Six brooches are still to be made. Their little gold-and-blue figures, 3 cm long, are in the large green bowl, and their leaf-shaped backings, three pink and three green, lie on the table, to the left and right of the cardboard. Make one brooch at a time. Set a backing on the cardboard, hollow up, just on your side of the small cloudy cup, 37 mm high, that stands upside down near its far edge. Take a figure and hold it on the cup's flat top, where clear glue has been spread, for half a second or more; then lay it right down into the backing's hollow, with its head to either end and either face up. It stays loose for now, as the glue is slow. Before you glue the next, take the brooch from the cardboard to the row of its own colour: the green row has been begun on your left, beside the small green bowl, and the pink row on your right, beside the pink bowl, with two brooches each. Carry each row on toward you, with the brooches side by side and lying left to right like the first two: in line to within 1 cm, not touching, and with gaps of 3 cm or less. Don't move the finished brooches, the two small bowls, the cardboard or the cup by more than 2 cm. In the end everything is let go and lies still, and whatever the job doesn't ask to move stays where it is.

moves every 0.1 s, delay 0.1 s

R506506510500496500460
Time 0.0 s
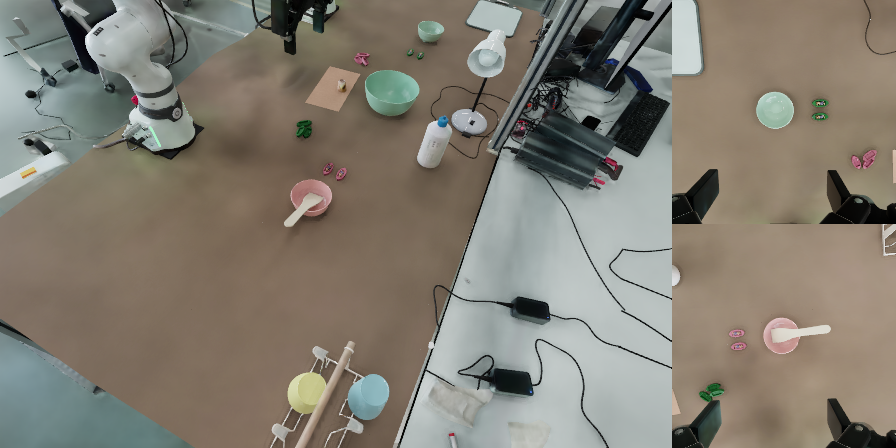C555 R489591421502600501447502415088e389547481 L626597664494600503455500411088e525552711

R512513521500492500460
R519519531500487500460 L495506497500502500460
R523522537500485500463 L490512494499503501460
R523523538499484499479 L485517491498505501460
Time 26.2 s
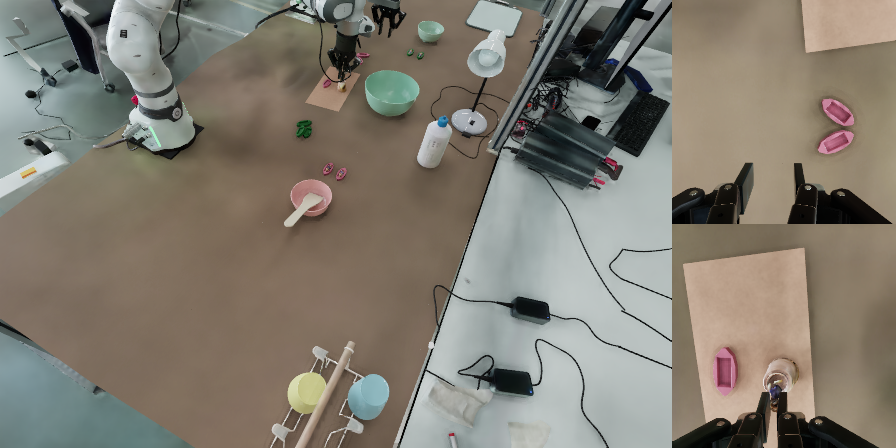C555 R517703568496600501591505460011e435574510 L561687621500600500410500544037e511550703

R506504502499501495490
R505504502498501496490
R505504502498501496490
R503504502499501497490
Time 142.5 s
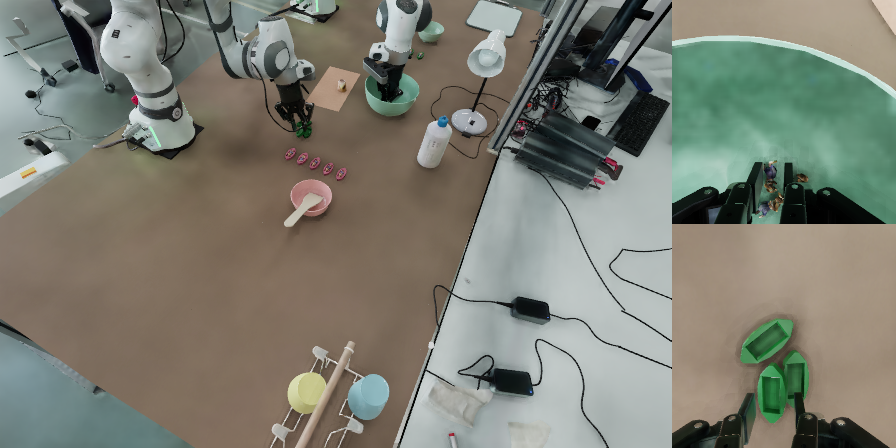C555 R481712503521597488594476475036e412554491 L560713544499600500447499585021e532604654

R500508504503500500500 L503504499
R500508504503500500500 L503504499
R500508503 L502503499
R500506503 L501503498
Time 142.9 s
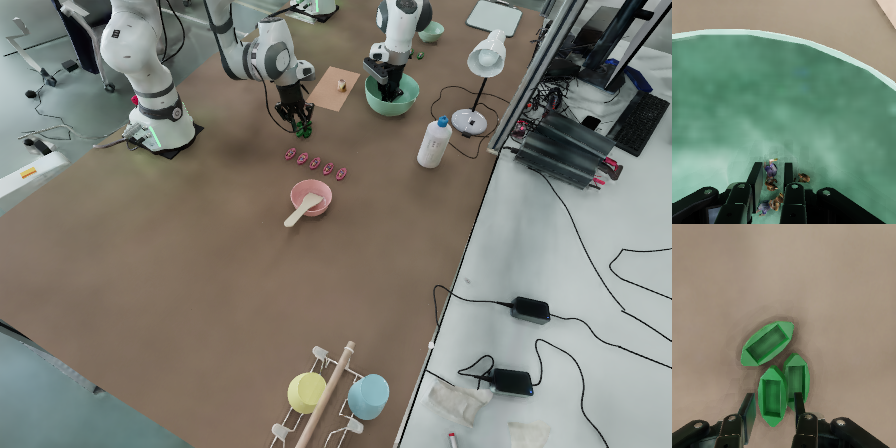C555 R481713503522597490594477475036e413555491 L561714545500600500448500585021e533604654

R501504502 L501502498
L500502498
L500501497
R500498500 L500501497
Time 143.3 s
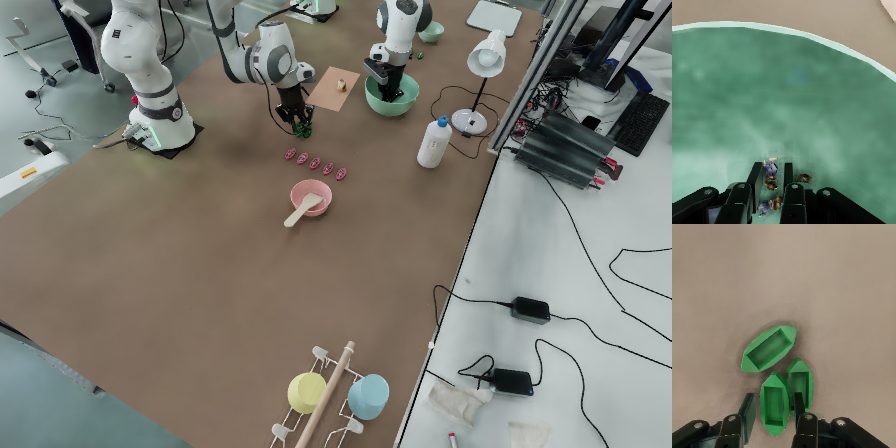C555 R482715504521597491594477475036e416556491 L561714545500600500449500586021e533605654

R499498499 L500500497
R499498499 L500500497
R499498499 L501499498
R499498500 L501499498
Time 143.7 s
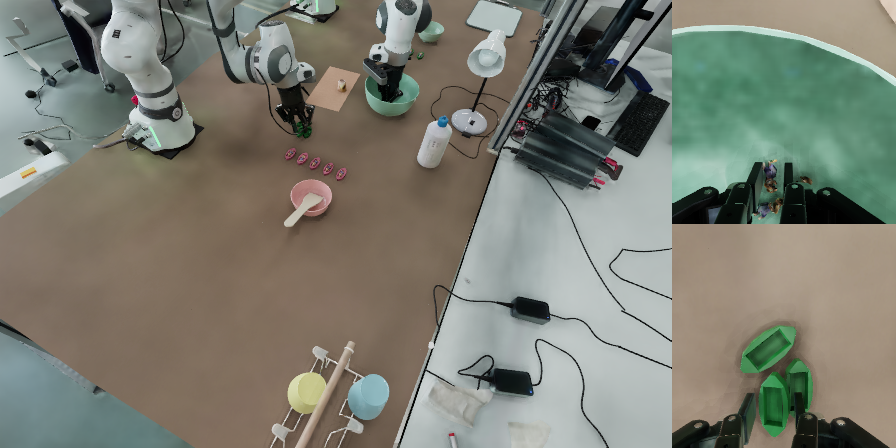C555 R482715504521597491594477475036e416556491 L561715545500600500449500586021e532605654

R499498500 L501500498
R499498500
R499498500
R499498500
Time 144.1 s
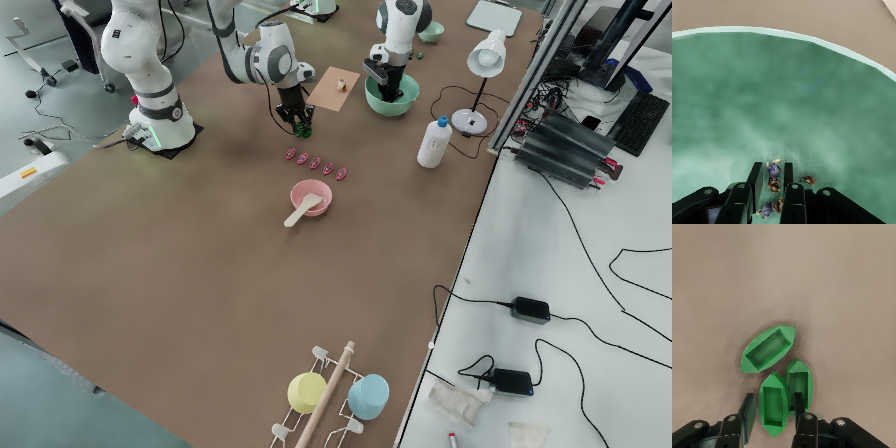C555 R482715504521597491594477475036e416556491 L561714544500600500449500586021e532605654

R499498500
R499498500
R499498500
R499498500
R499498500 L500499502
R499498500500500500464 L500499502
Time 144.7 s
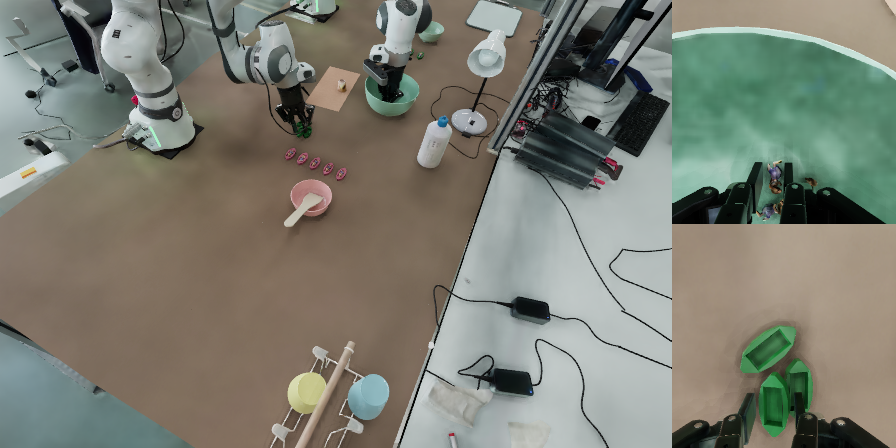C555 R482715504521597491594477475036e416556491 L561715544500600499449500586021e532606654

R499498500500500500464 L500499502
R498498499500500500466 L500499502
R498499499500500500474
R498499499500500500474 L500499501501500500479
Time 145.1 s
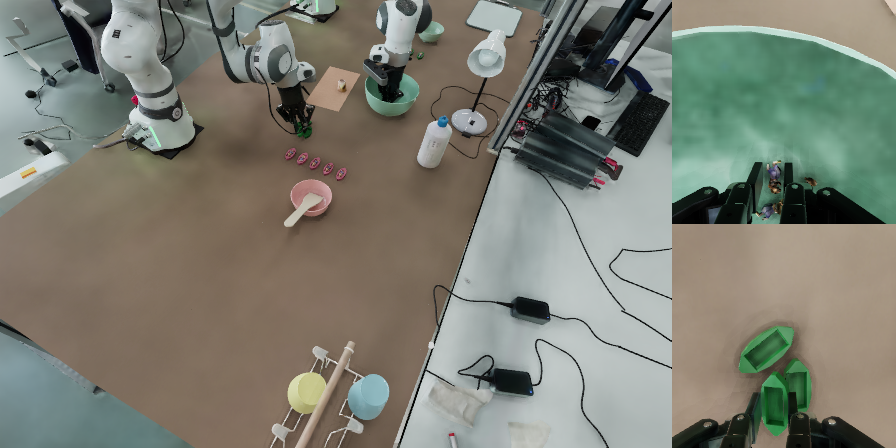C555 R482714504522597491594477475026e415556491 L561715544500600500449500586021e532606654

R498500499500500500474 L500498501501500500479
R500488503 L500498500500500500480
R501476506 L499499499500500500489
R505476520500501502490 L499500500500500500489
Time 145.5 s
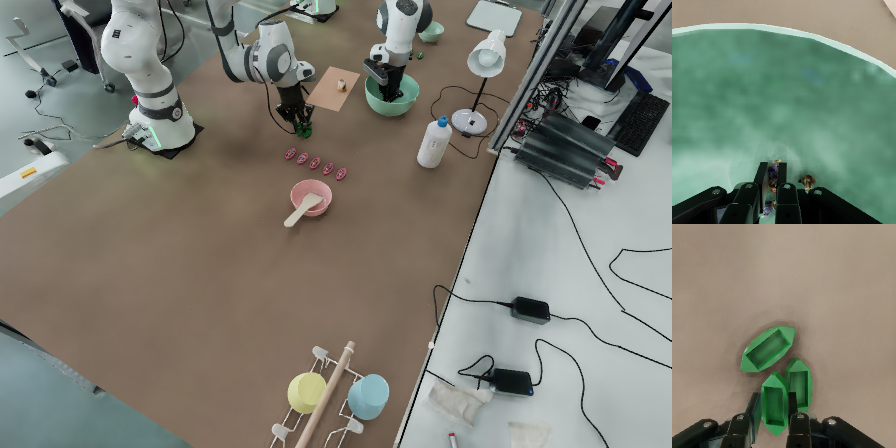C555 R482713505522597491594477474026e414555492 L561714544500600500449500586011e532606654

R506481530500501503490 L499500500500500500489
R507490538500502504490
R505497528500501504490
R509502529500502505490
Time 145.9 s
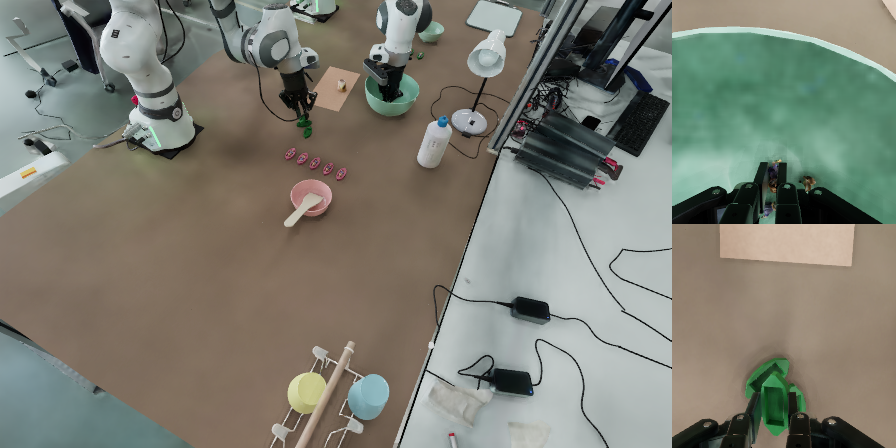C555 R484707514520598493593478471026e409553493 L561714544500600500449500586011e532606654

R514503533500502505490
R518504541500502505490
R516506537501501505490
R516510541501501506490 L500492500
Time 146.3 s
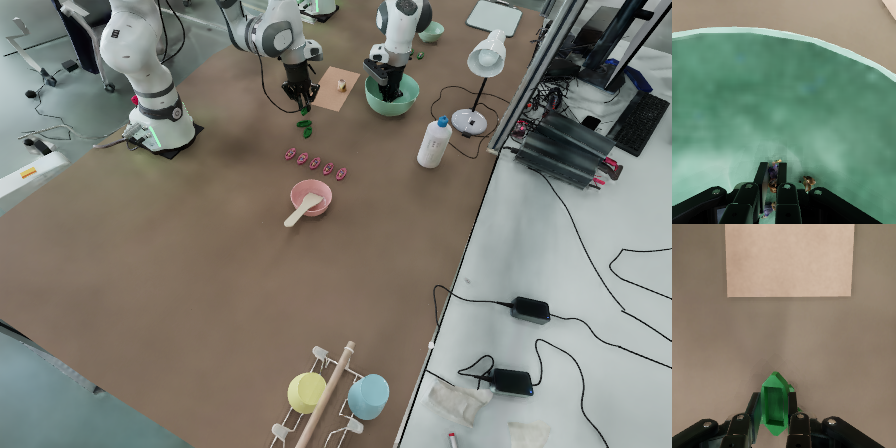C555 R485705523518598493593480468026e408553496 L561714544500600500449500586011e532606654

R516513544502502507490 L500485500
R518514550502502508490 L500477500
R516514543502502507490 L499478501
R517514545502502507490 L499477502500496501490
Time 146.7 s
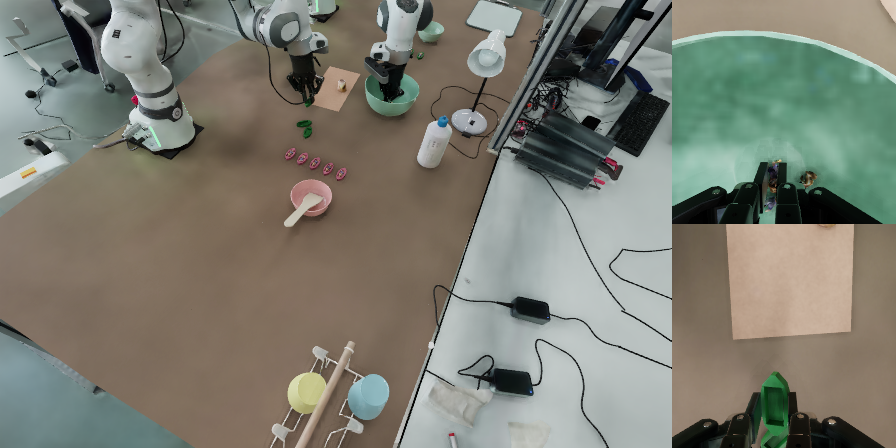C555 R488704533515599493592483466026e411554498 L562712544501600500449500586011e532605654

R517514547503503507490 L498477503500491501490
R518514552503504507490 L497478504500487502490
R515514545503503507490 L496482505500488502490
R515514547503504507490 L497482506500487502490
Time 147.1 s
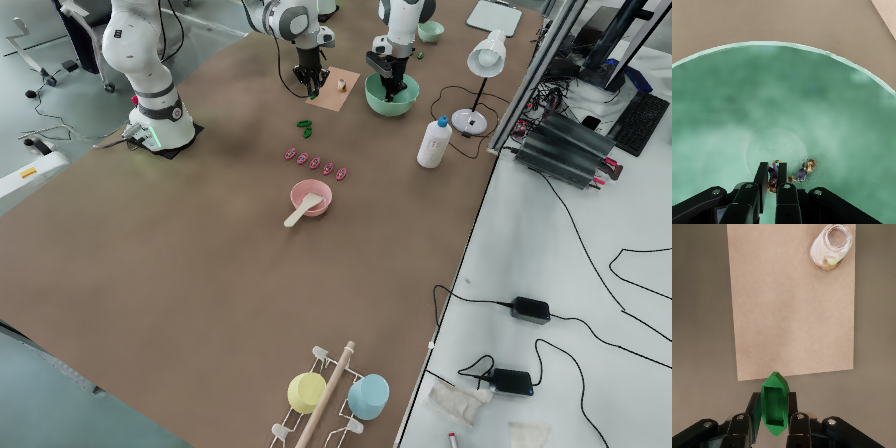C555 R492704544512599494592486464026e416557501 L563706543501600500444501583011e532602655

R516514549503505508490 L497482507501485502490
R519514553503505508490 L498481508501483502490
R516514546503505507490 L498484508501486502490
R517515548503505507490 L498482507500485501490
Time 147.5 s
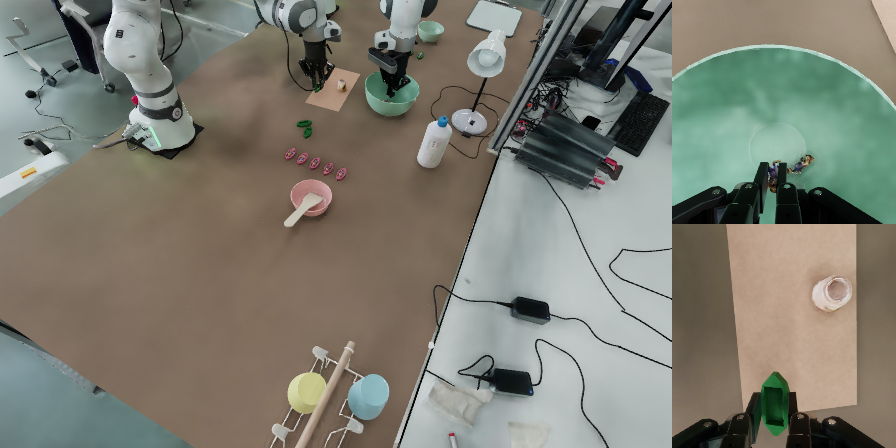C555 R496704555509599496592490462026e421561504 L563701543501600500434501575011e531600655

R517515547503505508490 L497482507500484501490
R517514547503505508490 L496482507501484501490
R516514544503505508490 L496484508501486502490
R514519538503504507490 L496483508501486502490
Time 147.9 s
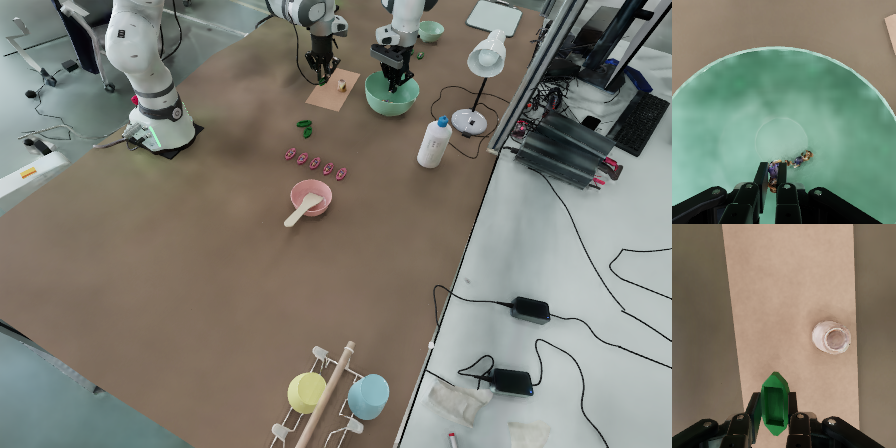C555 R501704566506600497591493459026e426565507 L564696543501600500424501566011e531597656

R511523531503504506490 L497484508501486502490
R508525526503504506490 L498485508501486501490
R506525522502503506490 L497486507500487501490
R505522519502503506490 L496488506500489501490
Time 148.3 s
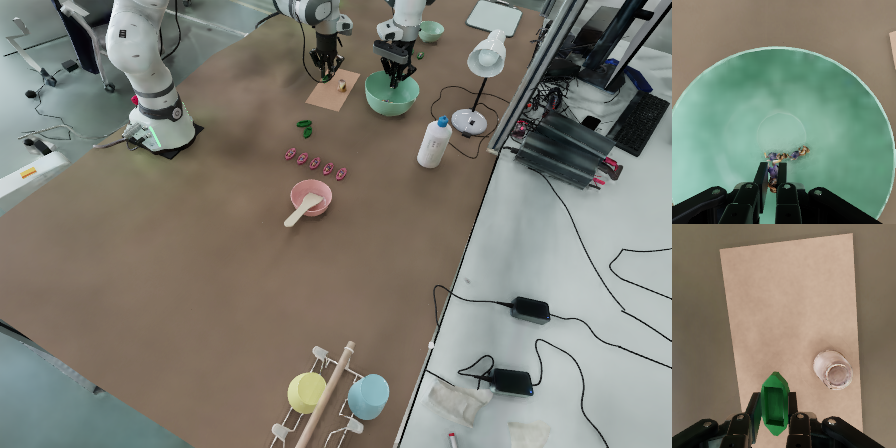C555 R504706572505600498591495458026e430569509 L565692544501600500417501556011e530596657

R504521516501503505490 L496490507500490501490
R503521514501503505490 L496491508501491502490
R501522511501502504490 L496491508501491502490
R501523510501502504490 L496491508501492502490
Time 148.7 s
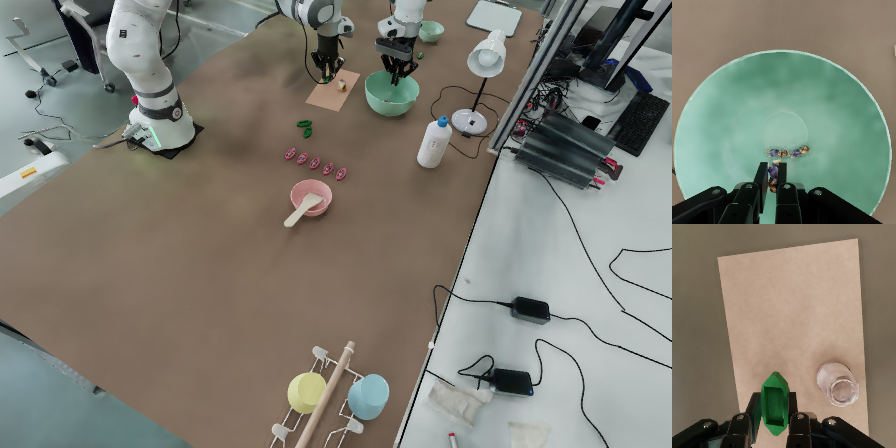C555 R504709574503600499590497457026e432572510 L565690544501600500413501550011e530594657

R502520509501502504490 L496493507501493501490
R504518509501502503490 L495495506500495501490
R504516509501502503490 L495497505500496501490
R504515508501502503490 L495498505500497502490
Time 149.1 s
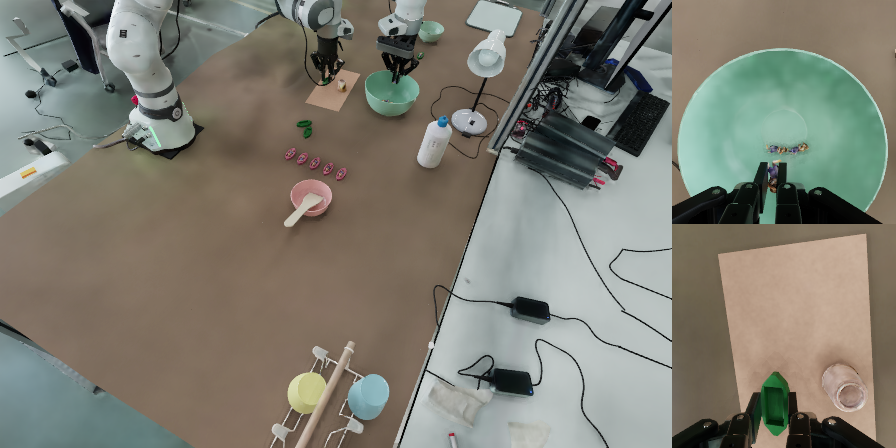C555 R504711574502600499590497457026e433573510 L565688545501600500412501547011e529594657

R504514508501502503490 L495498506500497502490
R504514508501502503490 L495498506500497502490
R503514508501502503490 L496498506
R502511506501502503490 L497498505
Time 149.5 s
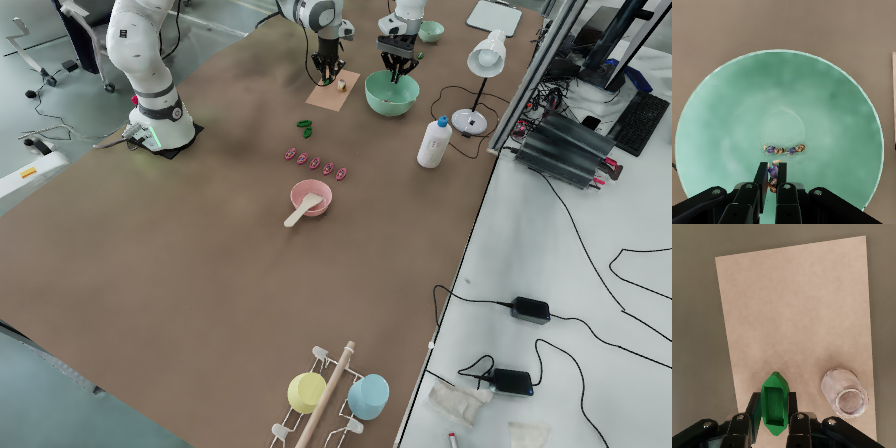C555 R504712575502600499590498457026e434574511 L565688545500600500411500545011e529593657

R500506504 L498499503
hold
hold
R498499499 L501502498
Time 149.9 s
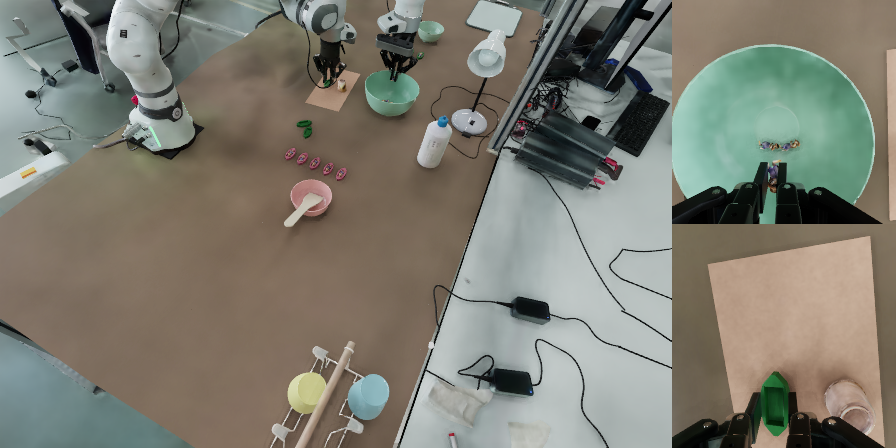C555 R505715577500600500589500455026e436577512 L564687547499600501410499544011e529591658

R498499499 L502502497
R498499499 L502501498
R498499499 L501500498
R498499499 L501501498
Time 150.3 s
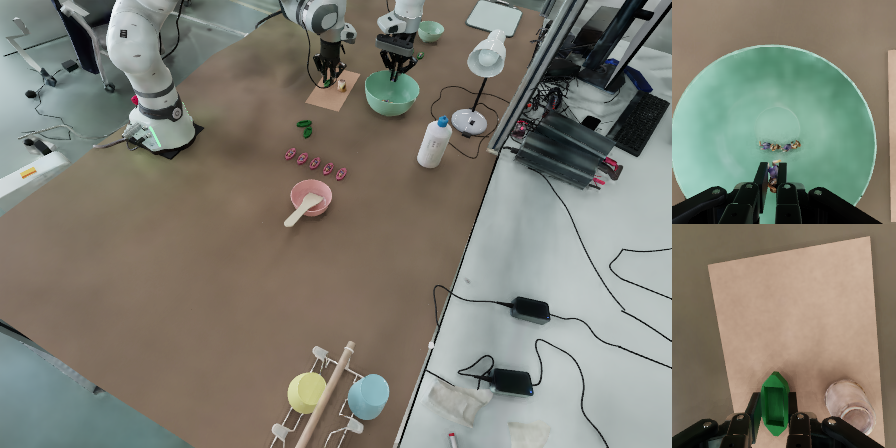C555 R505715577499600500589501455026e436577512 L564687546500600500410499544011e529591658

R498499499
R498499499
R498499499
R498499499
R498499499
R498499499 L500501498
R498499499 L500501498
R498499499 L500501498
R498499499 L500501498
R498499499500499500514 L500501498
R498499499500499500511 L500500498
R498499499500499500511
R499498499
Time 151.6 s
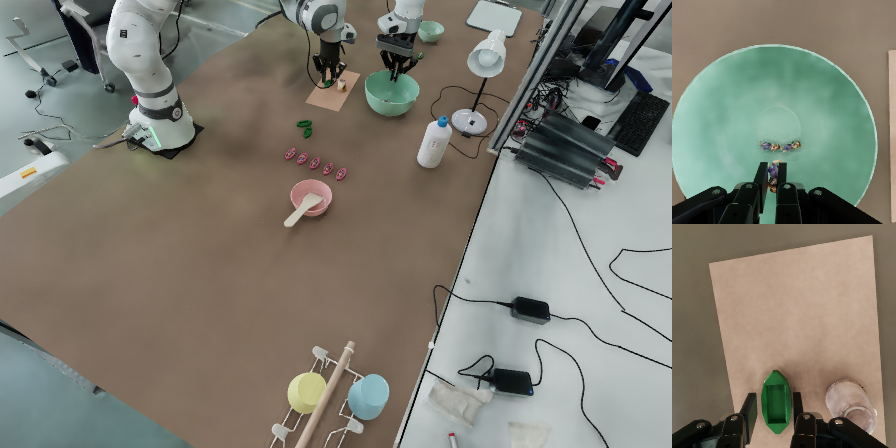C555 R505715576499600500590501456035e436577512 L564688546499600500410499544011e529591658

R501485499
R502472498
R498470483
R494473467499498499500
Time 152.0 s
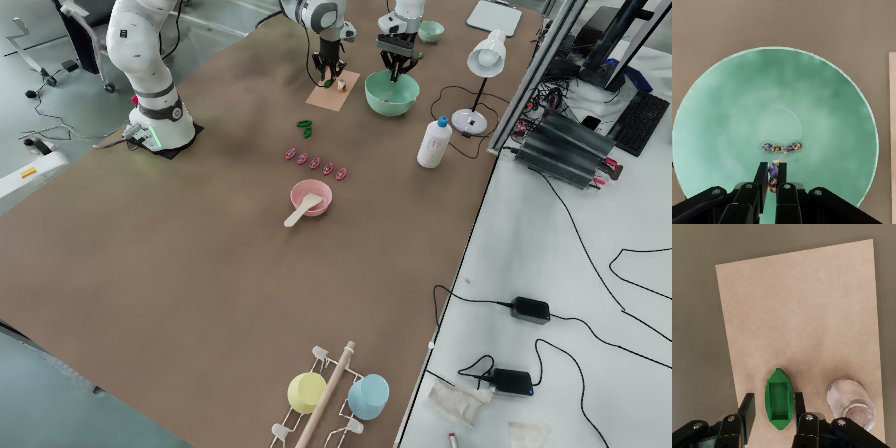C555 R505712577499600500590501456037e435575511 L564688546499600500410499544011e529591658

R491481458
R489489452499498500500
R488493452501497500500
R489495454502497499500
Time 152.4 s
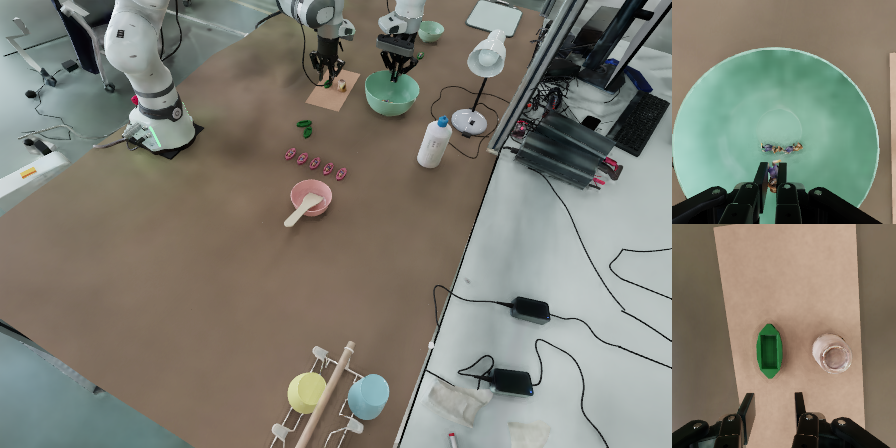C555 R502707565499600498591500458037e430568506 L564688546499600500410499544011e529592658

R490496455502497498500
R490496455502497498500
R490495456502497498500
R491494456502497498500 L492500505
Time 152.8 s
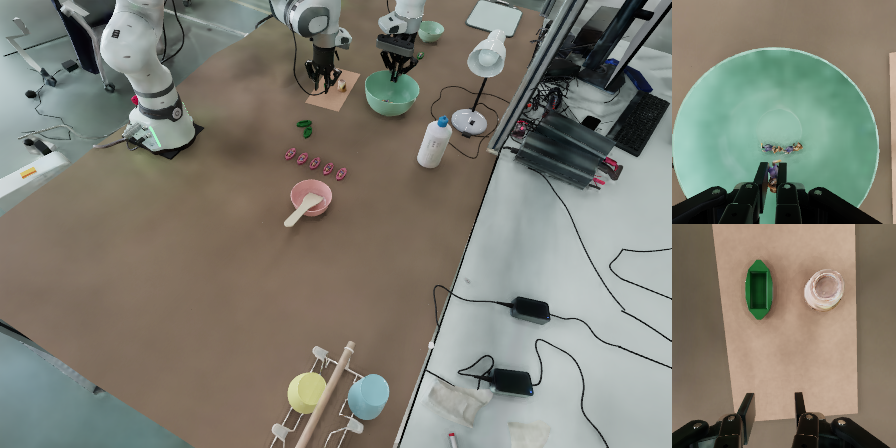C555 R498707551498600499592501461037e426564500 L564688546499600500410499544011e529592658

R491493456501497498500 L485501508
R492493457501497498500 L479501512
R492492457501496498500 L469501519
R492492457502496497500 L463499525
